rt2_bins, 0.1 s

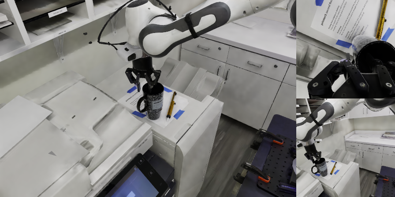R 663 133 147, -3 -1 -100, -92 -39 4, 42. Camera 220 717 744, 44 -60 -66, -82 -58 -2

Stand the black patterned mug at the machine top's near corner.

0 128 128 128 129 128 128 250
